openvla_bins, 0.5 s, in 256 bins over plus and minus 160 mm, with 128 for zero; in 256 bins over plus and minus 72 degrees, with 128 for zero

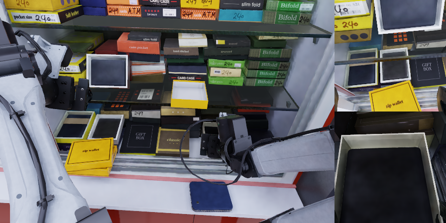R 173 102 699, 2 -5 100, 100 7 -2, 92. L -237 -43 501, 5 -2 100, 99 10 -5, 98. Camera 538, 2 -83 -55

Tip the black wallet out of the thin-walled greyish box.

131 145 112 125 131 121 224 128 128 128 128 128 128 255
